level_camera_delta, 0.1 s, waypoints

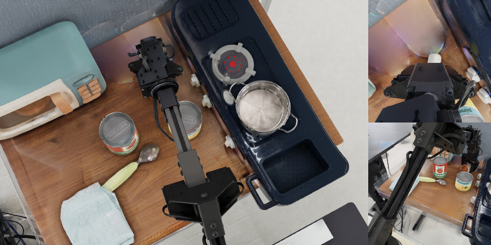R -53 965 328, 0 99 11, 100 0 -8, 48. Camera 992, 0 97 23, 100 0 0

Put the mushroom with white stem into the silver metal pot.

R505508502500500500501
